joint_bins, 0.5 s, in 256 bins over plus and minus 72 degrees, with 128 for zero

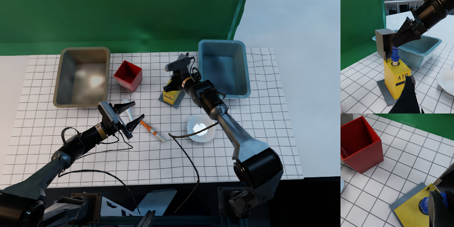R joints 23 106 -84 4 27 -2, 466 -68 177, 63 34 -70, 43 -90 -4, 7. L joints -11 84 -32 56 -55 -33, 319 74 204, 56 -82 -13, -83 -56 -1, 54. Camera 73 -32 878, 33 -2 -94, -3 -100 1

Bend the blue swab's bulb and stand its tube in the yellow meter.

128 129 130 128 126 128 0 128 128 128 128 128 128 140
